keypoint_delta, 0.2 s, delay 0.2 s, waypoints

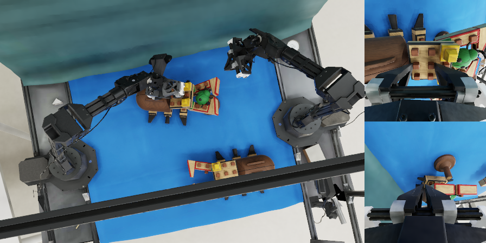R 167 1247 475, -47 86 -18, 19 -11 -98, 0. L -33 1284 375, 47 88 -3, 88 -47 -6, 45. Camera 1399, 0 98 21, 100 0 0

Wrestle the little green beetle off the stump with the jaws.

R498502502500500500500500500 L483499500462519498542477494
